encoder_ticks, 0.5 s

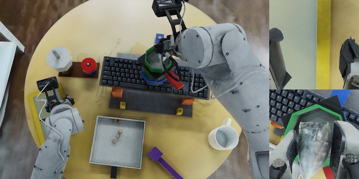R joints -11 -75 39 -81 -32 27 85, 558 -9 344, 43 37 -83, 44 -88 -16, 34. L joints 88 -83 -85 -105 100 36 -67, 408 365 64, 47 46 -75, 53 -83 -17, 52. Camera 221 22 918, 31 5 -95, 16 -99 0
1918,1200,2489,1132,1684,2355,3012,34,3053,1099,1082,853,3184,2458,1285,52

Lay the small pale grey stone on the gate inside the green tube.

1958,1213,2399,1146,1753,2370,2960,0,3053,1099,1082,853,3184,2458,1285,51
